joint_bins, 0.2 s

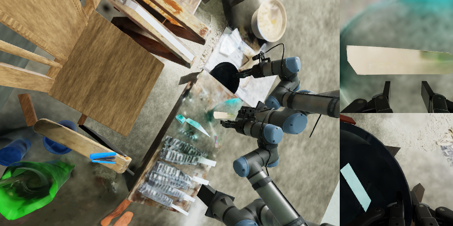R joints -107 -108 -154 1 108 25, 293 -444 429, 22 26 -94, -62 -70 -35, 12. L joints -136 -110 -117 -43 90 17, 259 -156 493, 0 1 -100, -90 -44 0, 44. Camera 967 3 1313, -41 -6 -91, -80 -45 39

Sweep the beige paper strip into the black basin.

128 128 128 128 128 128 0 128 126 131 127 128 128 126
